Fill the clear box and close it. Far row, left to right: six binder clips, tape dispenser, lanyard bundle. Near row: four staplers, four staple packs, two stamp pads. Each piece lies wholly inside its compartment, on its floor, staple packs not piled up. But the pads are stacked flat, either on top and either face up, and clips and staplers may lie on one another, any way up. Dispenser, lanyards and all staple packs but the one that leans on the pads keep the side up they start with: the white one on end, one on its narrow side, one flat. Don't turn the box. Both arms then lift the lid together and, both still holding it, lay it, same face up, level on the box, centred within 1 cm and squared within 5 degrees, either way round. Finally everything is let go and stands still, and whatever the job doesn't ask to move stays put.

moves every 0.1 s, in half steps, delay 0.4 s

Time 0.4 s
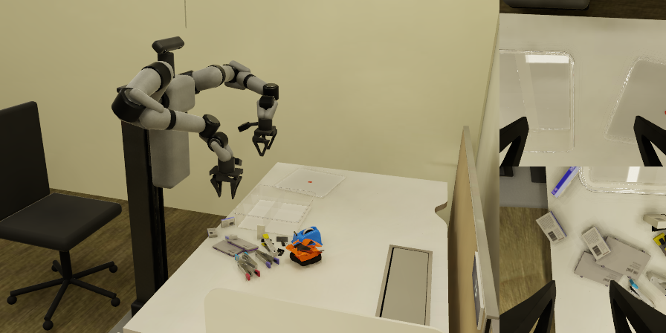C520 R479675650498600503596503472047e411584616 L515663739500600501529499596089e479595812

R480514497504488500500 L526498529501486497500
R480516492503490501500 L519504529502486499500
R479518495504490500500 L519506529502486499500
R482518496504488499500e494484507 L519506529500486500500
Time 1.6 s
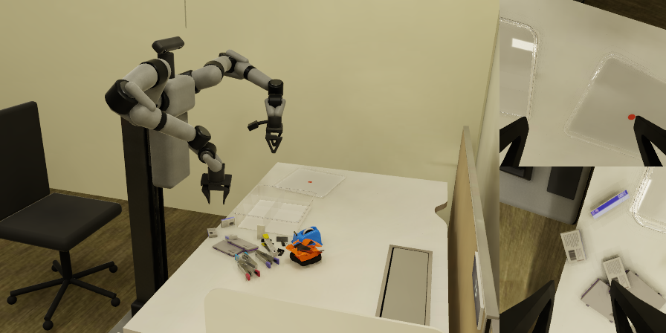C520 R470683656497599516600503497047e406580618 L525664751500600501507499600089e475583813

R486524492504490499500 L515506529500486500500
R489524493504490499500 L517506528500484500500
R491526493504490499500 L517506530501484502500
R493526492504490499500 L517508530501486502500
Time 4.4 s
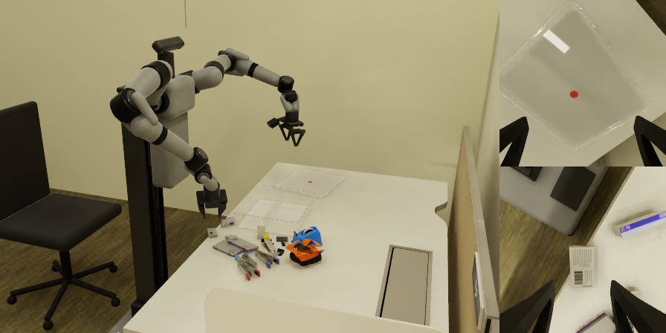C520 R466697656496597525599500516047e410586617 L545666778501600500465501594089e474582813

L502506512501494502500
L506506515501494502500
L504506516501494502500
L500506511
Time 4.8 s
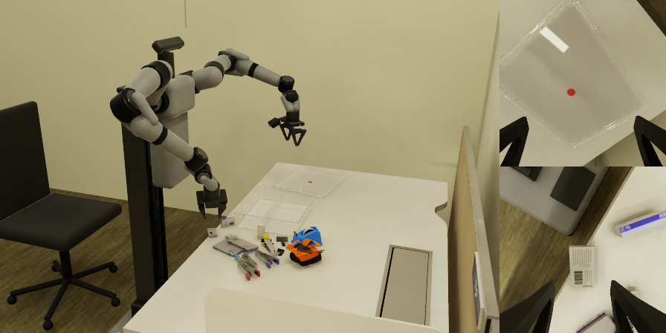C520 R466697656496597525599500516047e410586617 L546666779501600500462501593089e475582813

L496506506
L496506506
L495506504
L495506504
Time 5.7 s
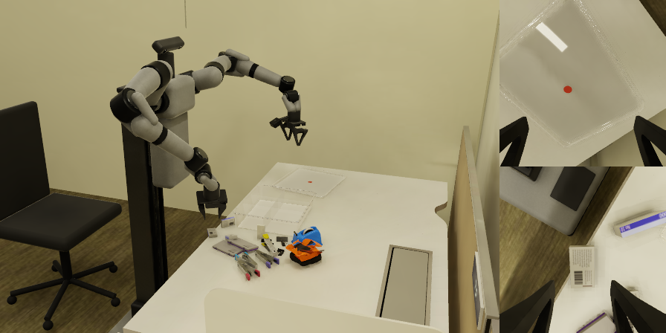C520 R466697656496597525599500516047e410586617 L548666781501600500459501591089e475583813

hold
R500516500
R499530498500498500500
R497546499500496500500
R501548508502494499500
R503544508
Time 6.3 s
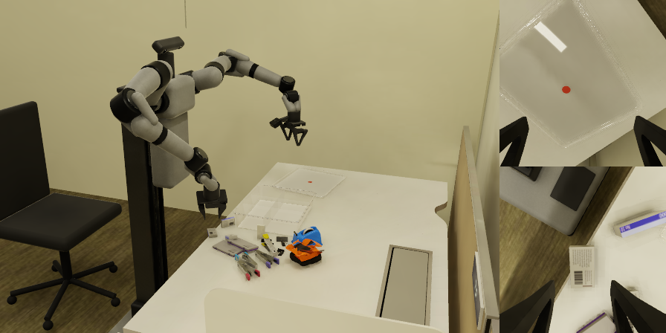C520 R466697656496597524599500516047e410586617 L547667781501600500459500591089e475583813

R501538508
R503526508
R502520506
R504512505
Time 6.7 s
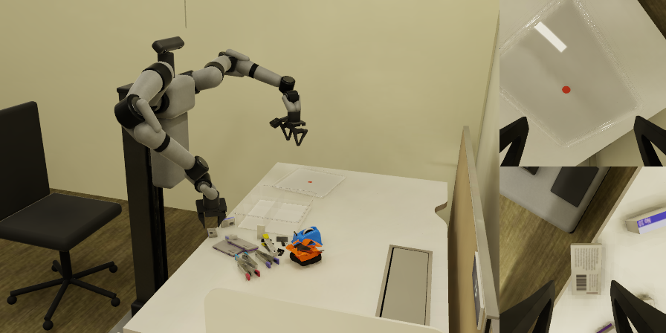C520 R465706654496597523598500518047e413591616 L547667781501600500459500591089e475583813

R504508505
R504504505502500499474
R503502503500500500474
R501500504500500500486
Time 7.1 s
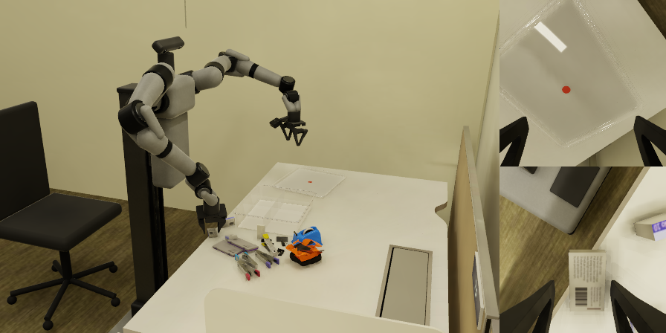C520 R465711655495597524598500519047e415594616 L547667781501600500459500591089e475583813

R501500504500500500494
R501500504502500499493
R501500504500500500493
R501490504
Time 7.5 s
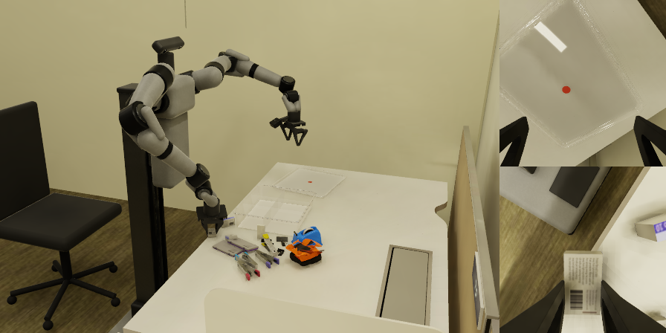C520 R465711655495597524598500519029e415595616 L547667781501600500459500591089e475583813

R501480502
R500462500
R498448494
R494434496
R494428496
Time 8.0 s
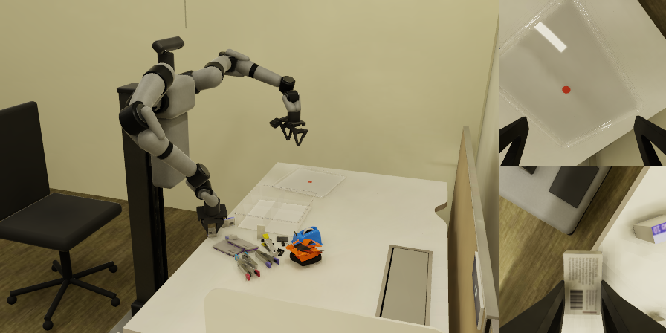C520 R466710656496597524598499520029e415594616 L547667781501600500459500591089e475583813

R495432498501502502504
R494438496501502502490
R493464498
R494488500501502502504
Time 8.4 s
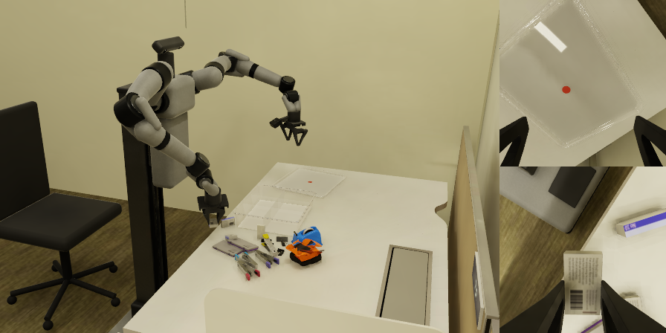C520 R467700655496597523598499520029e412588617 L547667781501600500459500591089e475583813

R492500503
R492500501
R492500503
R494500502
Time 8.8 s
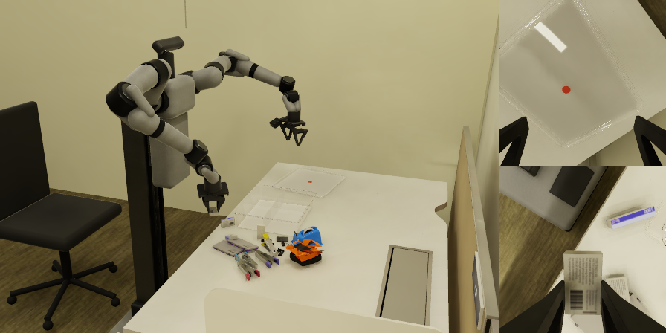C520 R467690655497597523598498520029e407581618 L547667781501600500459500591089e475583813

R494500502
R496500501
hold
hold
hold
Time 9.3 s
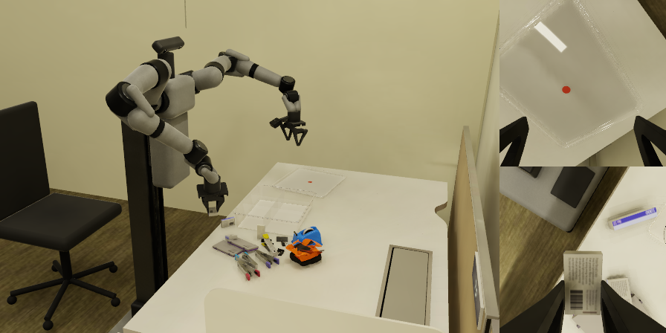C520 R467690655496597524598499519029e407581618 L547667781501600500459500591089e475583813

R514488516501506502500
R530476534501512502500
R545468547500514500500
R555468552500514500500
R554476553500514500500
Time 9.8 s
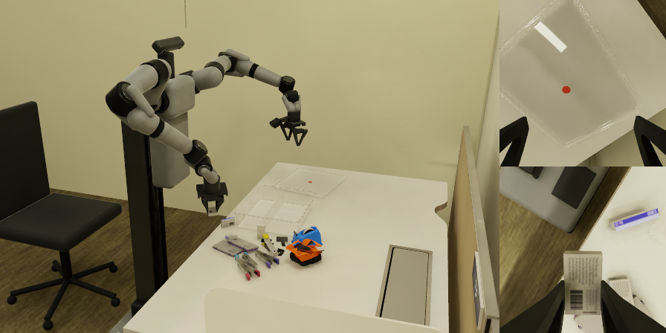C520 R466690656495597524599501517029e408581618 L547667781501600500459500591089e475583813

R554484555500514500490
R554492559500514500490
R555496563500516500504
R554500565503516501500
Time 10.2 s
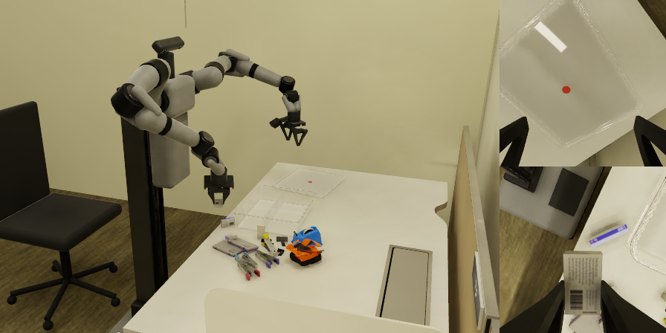C520 R473685663496597524600503506029e412583618 L547667781501600500459500591089e475583813

R557498562502514499500
R556500560502514499500
R555502557500516500500
R556500558500518500490
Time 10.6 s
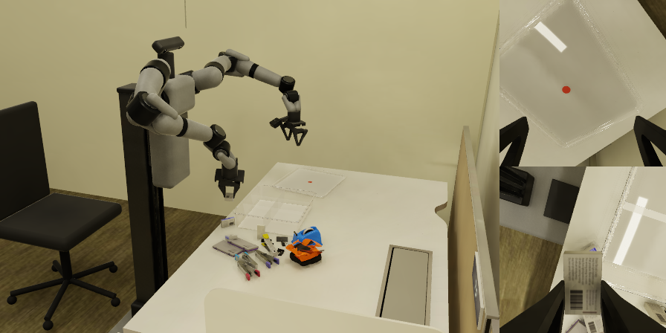C520 R482684674496597524600505494029e423589618 L547667781501600500459500591089e475583813

R557500562502516499504
R554502559502516499500
R552502555502516499500
R533500539502510499500
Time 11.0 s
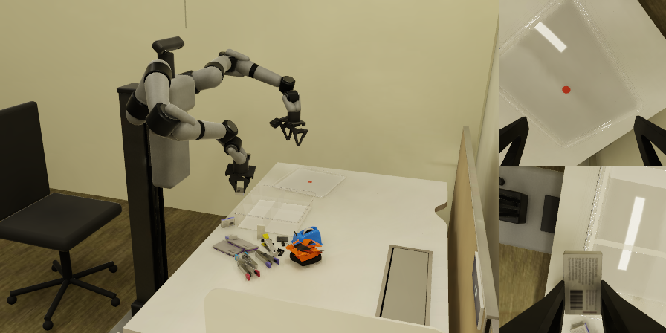C520 R492683685497597525598507483029e436598621 L547667781501600500459500591089e475583813

R528508530500508500490
R528518524500510500490
R525514516499508498504
R514514514501504497500
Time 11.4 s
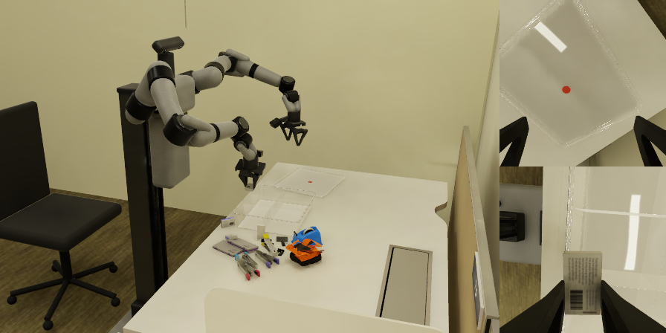C520 R502683697499596527596508473029e447608628 L547667781501600500459500591089e475583813

R512520504499506498500
R511526502500508500490
R513516501499506498490
R513512501499504496504
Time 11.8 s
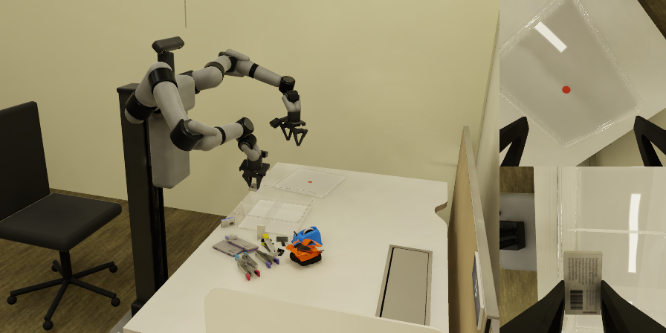C520 R504686700499596526595509469029e450613631 L547667781501600500459500591089e475583813

R512510498
R509512497e506498504
R511512496497500497490e506496504
R508510499
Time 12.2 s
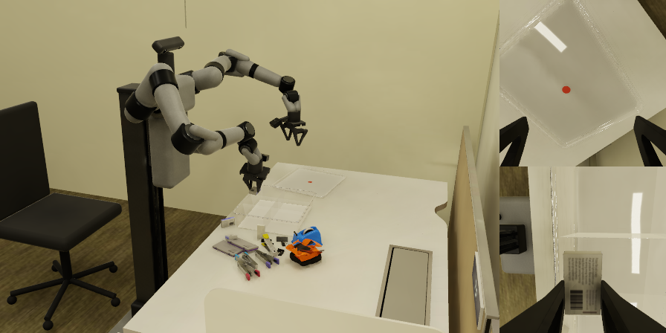C520 R504690701499596527594511466029e451616632 L547667781501600500459500591089e475583813

R508508504501500497504
R506508500
R508506497
R509502497497500497490
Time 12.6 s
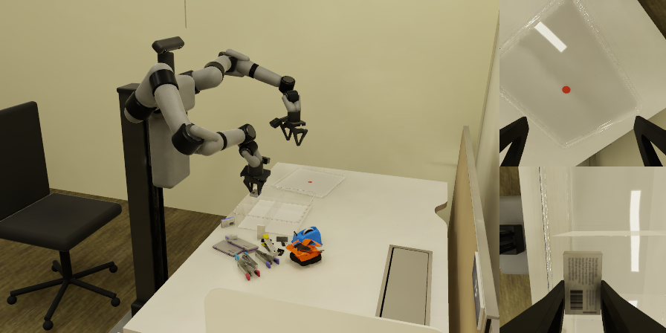C520 R505692700499597526593510465029e451616633 L547667781501600500459500591089e475583813

R509500497
R509500495499500496504
R508500497
R506500498
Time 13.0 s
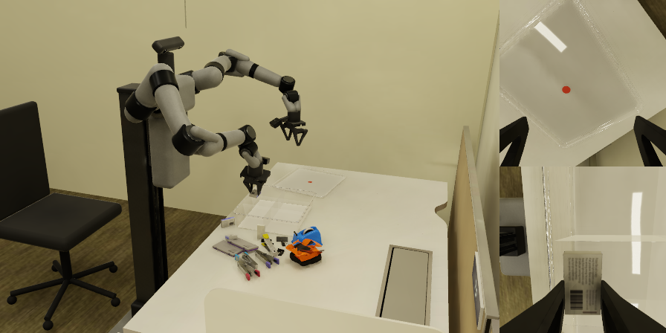C520 R505693701499596527593511465029e451617633 L547667781501600500459500591089e475583813

R504500500499500498490
hold
R503500497500500500504
hold
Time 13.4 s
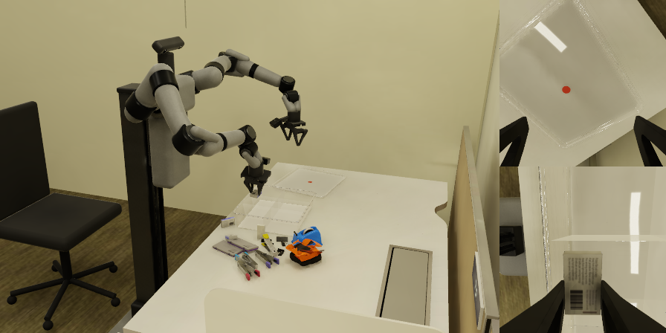C520 R505693701500596527593510465029e451617633 L547667781501600500459500591089e475583813

hold
R500500500500500500490
hold
R503516501500500500504
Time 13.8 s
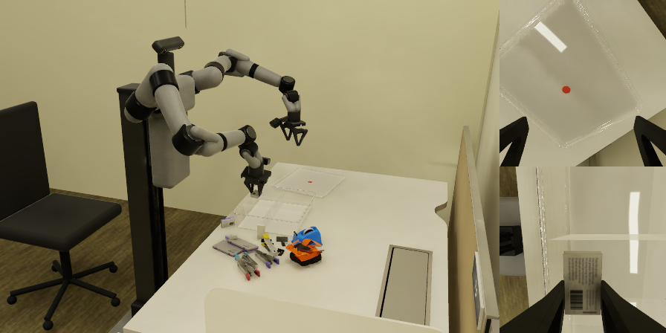C520 R506693700500596526593509465029e451617633 L547667781501600500459500591089e475583813

R503534501
R501552502
R496560506501500502490
R500554504
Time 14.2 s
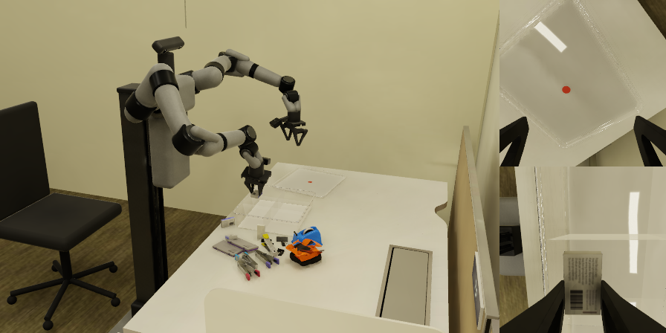C520 R506694700501596526593509465029e451617633 L547667781501600500459500591089e475583813

R498546505500500500504
R498532505
R496524506
R498512505500498500514
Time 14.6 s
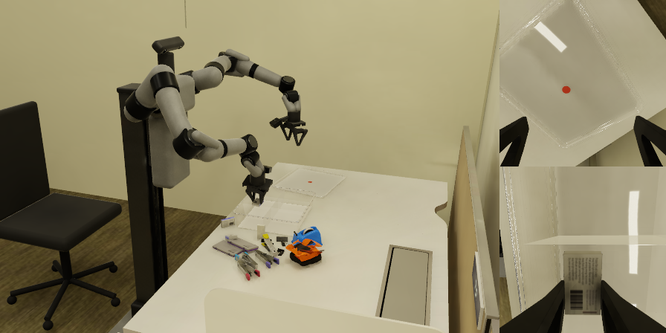C520 R507703699500597526593509464029e451621635 L547667781501600500459500591089e475583813

R498506505500498500505
R500482504
R499464503
R499440503
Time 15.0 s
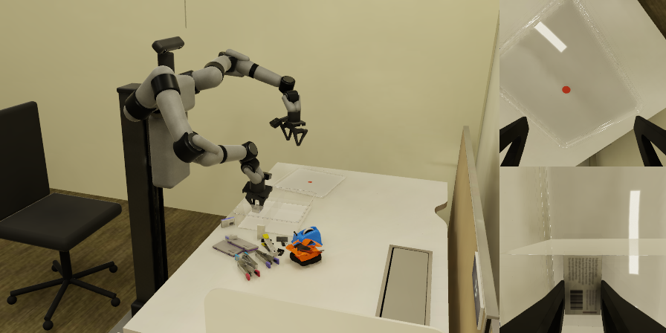C520 R507709700500597526593509464030e451624637 L547667781501600500459500591089e475583813

R494432502
R497426497
R497424499
R495434493496500501511
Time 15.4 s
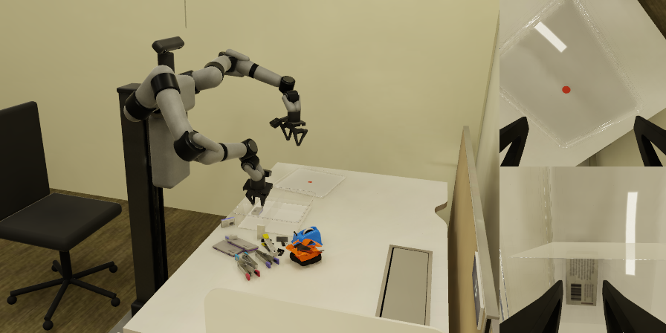C520 R507705701501597526594508466034e452622636 L547667781501600500459500591089e475583813

R497444486494498502511
R497458475494498502507
R498468465494498502500
R495482446494498502500
